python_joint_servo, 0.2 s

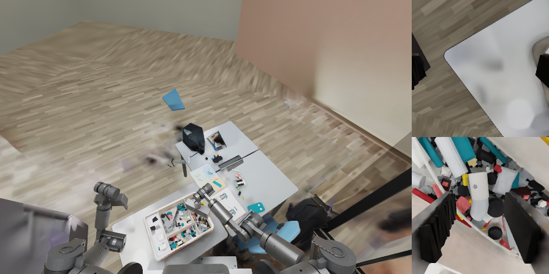R joints 146 -109 -105 -26 -4 89 68, 418 21 64, 0 0 -100, -45 -89 0, 39. L joints 55 72 -86 -106 -14 142 -22, 419 539 212, 1 0 -100, 2 -100 0, 96. Camera -51 -19 1431, 66 -1 -75, -1 -100 1
right.servo_j([2.543, -1.904, -1.825, -0.452, -0.070, 1.548, 1.183])
right.gripper.move(0.039)
left.servo_j([0.965, 1.264, -1.509, -1.856, -0.246, 2.472, -0.384])
left.gripper.move(0.096)

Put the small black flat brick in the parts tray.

right.servo_j([2.521, -1.903, -1.843, -0.607, -0.091, 1.662, 1.172])
right.gripper.move(0.038)
